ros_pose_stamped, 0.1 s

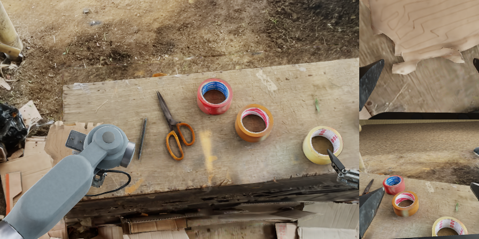R 417 -322 275, 92 26 -28, 27 -96 -1, 101. L 535 247 12, 22 15 -96, 89 -44 14, 101. Camera 112 93 1192, 41 -6 -91, -14 -99 0
right_pose: {position: {x: 0.4172, y: -0.3221, z: 0.2755}, orientation: {x: -0.792, y: -0.107, z: -0.595, w: 0.086}}
right_gripper: {position: 0.1014}
left_pose: {position: {x: 0.5354, y: 0.2467, z: 0.0119}, orientation: {x: -0.836, y: -0.531, z: -0.137, w: 0.005}}
left_gripper: {position: 0.1014}

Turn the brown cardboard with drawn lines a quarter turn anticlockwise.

left_pose: {position: {x: 0.5602, y: 0.2468, z: 0.0109}, orientation: {x: -0.812, y: -0.567, z: -0.140, w: 0.014}}
